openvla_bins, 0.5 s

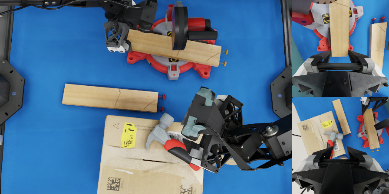R 109 73 587, -42 -1 91, 41 -89 19, 54. L -43 -176 786, 33 29 90, -21 95 -23, 60. Camera 784, 1 -23 -97

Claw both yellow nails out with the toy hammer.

125 159 135 130 129 147 204 128 128 128 128 128 128 170
